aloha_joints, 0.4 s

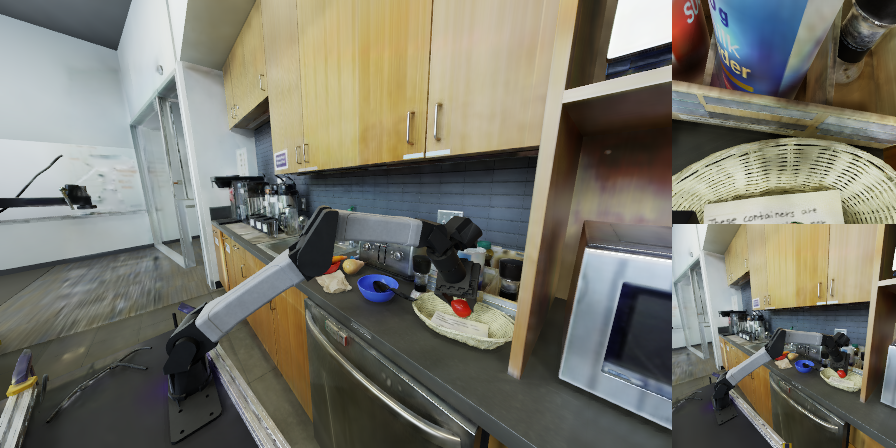R joints -26 149 140 -41 -13 -31, 571 -260 71, 66 -8 -75, 10 -98 19, 41. Camera 10 -450 397, 61 77 -19, 78 -63 -3
[-0.453, 2.602, 2.438, -0.707, -0.225, -0.548, 0.55]

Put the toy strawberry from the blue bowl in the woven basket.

[-0.455, 2.627, 2.397, -0.671, -0.221, -0.543, 0.35]
